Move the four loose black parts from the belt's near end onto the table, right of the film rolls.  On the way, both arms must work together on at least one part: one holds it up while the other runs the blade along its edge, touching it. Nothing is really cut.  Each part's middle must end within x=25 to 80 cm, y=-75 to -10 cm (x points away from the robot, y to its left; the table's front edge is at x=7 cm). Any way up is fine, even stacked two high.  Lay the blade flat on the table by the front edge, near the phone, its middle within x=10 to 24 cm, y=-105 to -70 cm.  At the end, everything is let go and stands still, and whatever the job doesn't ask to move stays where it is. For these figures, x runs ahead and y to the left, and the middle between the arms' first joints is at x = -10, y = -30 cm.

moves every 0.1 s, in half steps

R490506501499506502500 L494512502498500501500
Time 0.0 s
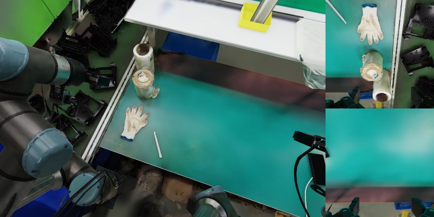C567 R610627279516587547405500532088 L439627333517587546405501533088

R482514501497512505500 L490524503496502501500
R452532502493530511500 L475558506489504505500
R427550501488544516500 L461588508483508507500
R394570503484564524500 L441630512476510511500
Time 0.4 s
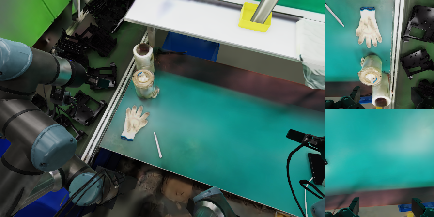C567 R605630279517589543409497541088 L436632334516589543406500534088

R371584503481578527500 L427662516471512513500
R355594504478588530500 L415686517467514516500
R347602505476594532500 L409700517465516517500
R343606506474596533500 L405706518463516517500
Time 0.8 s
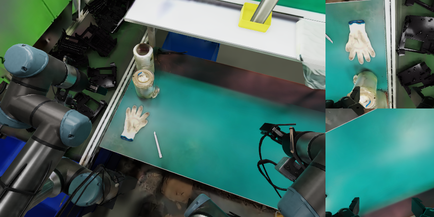C567 R591639280517593531426492566088 L428650336512594532408499539088

R339610505475598535500 L403710517462516518500
R338614503473600535500 L403710517462516518500
R336616504473600535500 L403712517462516518500
R338616503473600533500 L410696515465516515500
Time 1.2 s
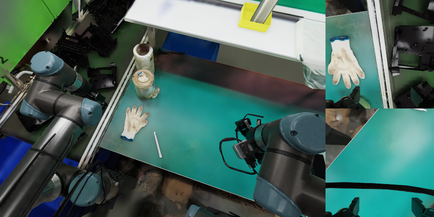C567 R569654281511599513465492593088 L415679339506599514411499546088

R338616503473600533500 L416678513469514514500
R336620504479600527500 L434640510474510512500
R332626505487600519500 L448608507480508508500
R328630504491602511500 L466570504487506506500
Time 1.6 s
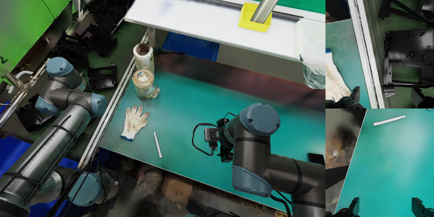C567 R550668282502600502506498600088 L407697340501600502413500550088

R326634505495602506500 L480542502492504502500
R326638505499604502500 L490522501
R326640505499604502500 L494512500
R326644505500604500500 L498506499
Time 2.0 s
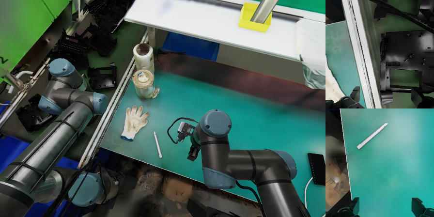C567 R529684283500600500548500588088 L405700340500600500414500551088

R326644505500604500500
R328646506500604500500
R330646505500604500500
R347634505500596500500
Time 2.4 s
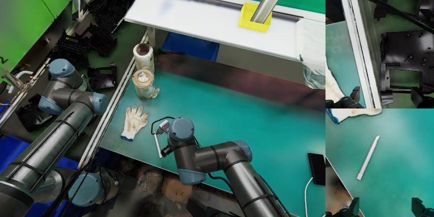C567 R508702285500600500580500560088 L405701340500600500414500551088

R361622503500586500500
R392596501500568500500
R417572502500552500500
R446546502500534500500
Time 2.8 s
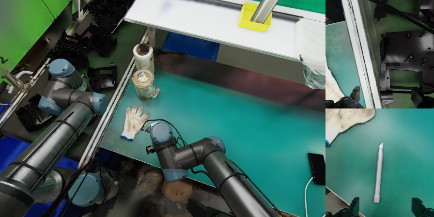C567 R494714285500600500595500532088 L405701340500600500414500551088

R467528502500520500500
R482514501500510500500
R492506500
R496502501
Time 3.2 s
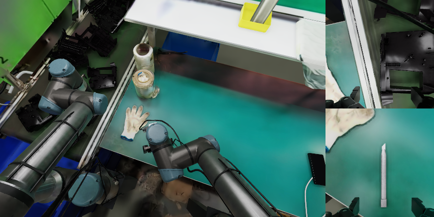C567 R491717285500600500596500526088 L405701340500600500414500551088

hold
hold
hold
R501512502500500500466 L499508502500500500471
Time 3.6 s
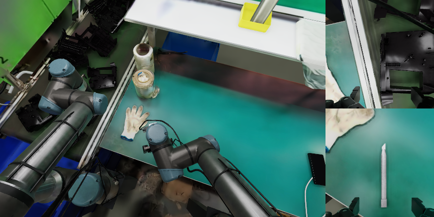C567 R491717285500600500597500526088 L405701340500600500414500551088

R500522500500500500466 L499516502500500500471
R502546499500498500466 L495540504500500500471
R505568496 L492562502
R505570496500498500479 L494580502500500500482
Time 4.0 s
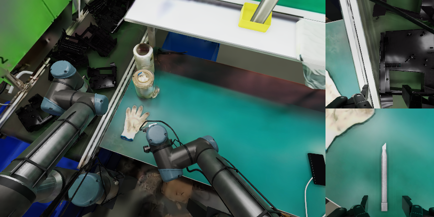C567 R491721285500600500596500527057 L404705340500600500414500551060

R505566496500498500493 L496594501
R505554496 L498588501
R503544497 L498578501
R503536497 L499562498
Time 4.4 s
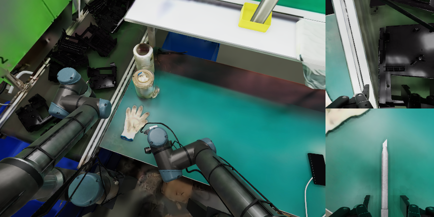C567 R491728285500600500596500527054 L404715341500600500414500551059

R502530499 L499550498
R502522499 L499534498
R502514499 L500522500
R503510497500500500460 L500512500500500500460
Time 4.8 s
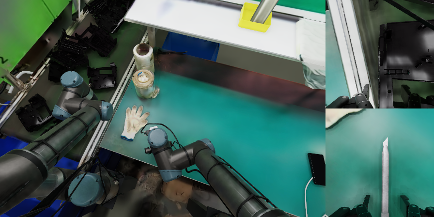C567 R491731285500600500596500527054 L404720341500600500414500551059

R503506497500500500460 L500506500500500500460
R503504497500500500460 L500502500500500500460
R501502498
R501502498498500501460 L500500500500500500460
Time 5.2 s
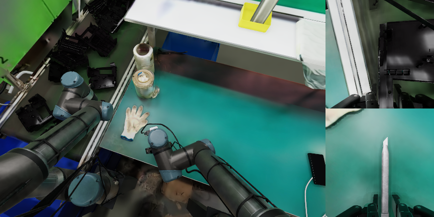C567 R492731285500600500596500527020 L404720341500600500414500551031

R501502498498500501473 L500500500500500500467
R502502499498500501486 L500500500500500500472
R502502499500500500486 L500500500500500500472
R502500499500500500488 L500500500500500500472
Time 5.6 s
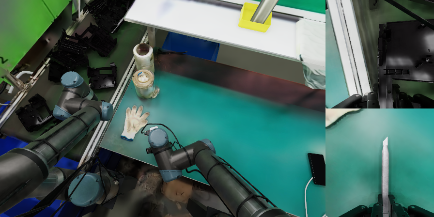C567 R492731285500600500596500527013 L404720341500600500414500551028

R502500499500500500488
R502500499500500500488
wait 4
R502492499 L500492500
R502484499 L500482500
R502458499 L500456500
R500432500 L501430502
R501412502 L501396502
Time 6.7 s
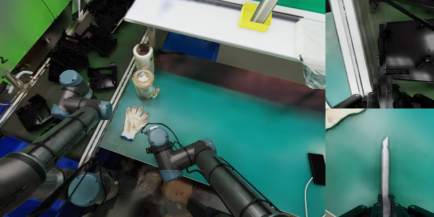C567 R492727285500600500596500527013 L404716340500600499414500551028

R500398500 L501370502
R500410500 L501364502
R500424500 L500366500
R500448500 L500390500
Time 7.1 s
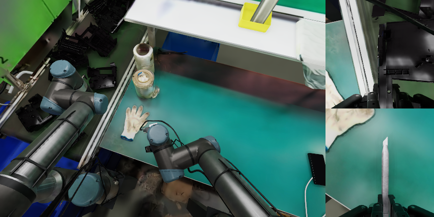C567 R492717285500600500596500527013 L404702340500600500414500551028

R500468500 L500414500
R500482500 L500442500
R501490502 L500464500
R501494502 L500478500
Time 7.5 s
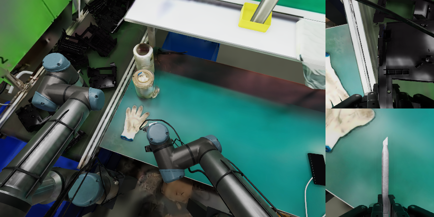C567 R492714284500600500596500527013 L404694340500600500414500551028

R501496502 L501488502
R501496502 L501492502
L501494502
L501496502
L501496502
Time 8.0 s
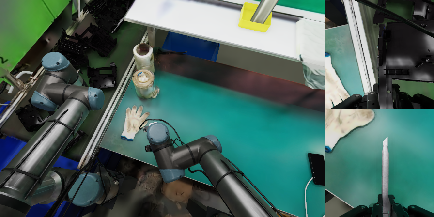C567 R492714285500600500596500527013 L404693340500600500414500551028

L501496502
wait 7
R509496503501496502490 L511498497498494501490
R519492507502492501490 L522496496498488499490
R546478520506482506490 L554490492493474498490
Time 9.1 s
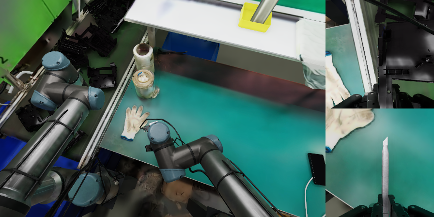C567 R493713285499600501596501529013 L405692340500600499413501549028

R571466529512472511490 L584484489491460497490
R606448545518456518490 L628480486486440494490
R634436557523446522490 L660478485483424493490
R656426568527436525490 L688480487481412491490
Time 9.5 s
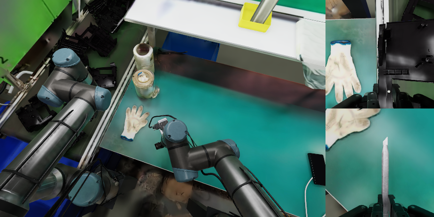C567 R504707291492599506590504544013 L419690339503600495404505529028

R669420574529432527490 L705482488479406492490
R675418581530428529490 L715490493476402490490
R679420586531426528490 L718496496476400490490
R677424595531426528490 L722504502476398490490
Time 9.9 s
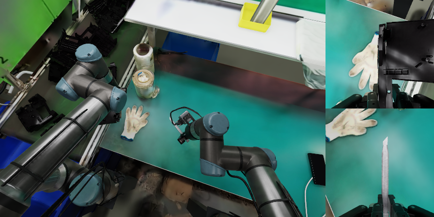C567 R525698300477597513572508569013 L444688338511599489401510488029

R674424604532428530490 L722510508476398490490
R655436604529434527490 L722518514476398490490
R637448601527440525490 L723524518474398489490
R605462583520454519490 L720530523476398489490
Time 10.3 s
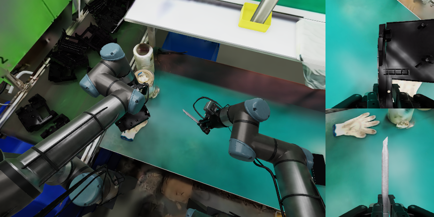C567 R544690313463591515549505587013 L470690340521597486416510447029

R579474568517464516490 L717536526476398489490
R549486546511478509490 L696538526478408490490
R529492527506488506490 L677536526479416492490
R515498514503494503490 L638530521483434493490
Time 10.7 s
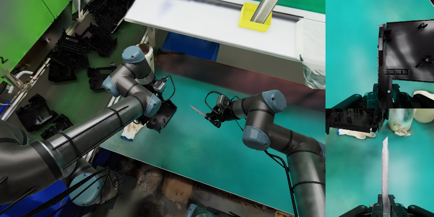C567 R551688319456589516539503592013 L494694344530595488443507418029

R506500506 L605524516488450495490
R503500503 L568518511493468496490
L540512507495482497490
L522508504498490499490
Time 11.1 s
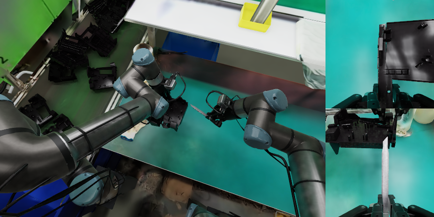C567 R551688319456588516538502592013 L504696345534594489458505409028

L511504503
L506504500
hold
hold
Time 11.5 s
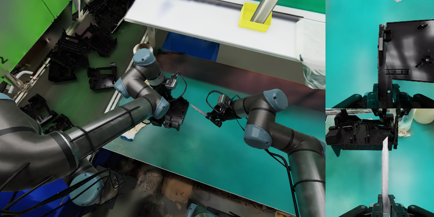C567 R551688320456588516538502592013 L505696345534593489459504409028

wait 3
R497512505
R492522509
R488536514499500502490
R482546516
